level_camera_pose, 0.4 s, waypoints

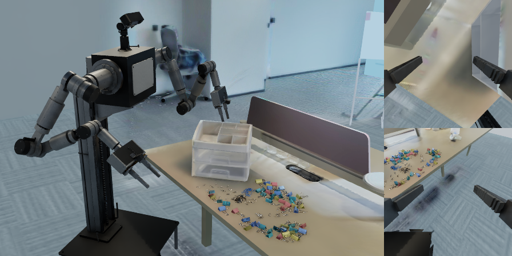R -157 729 1408, 74 61 -29, -35 -2 -94, 92. L 187 726 2133, 26 96 -13, -33 -4 -94, 92. Camera 932, 0 34 94, 100 0 0
R461682602574561471465498406092 L547681783526596487467496406092

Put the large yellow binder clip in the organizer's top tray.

R467683607574562473469496405074
